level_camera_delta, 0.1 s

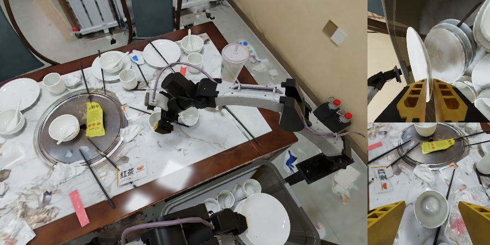R -100 693 394, -71 70 0, -1 -1 100, 94. L 208 832 36, 80 59 8, -59 81 -5, 9. Camera 1100, 0 88 47, 100 0 0

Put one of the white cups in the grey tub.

R497524499500502499500 L499527497499499503491
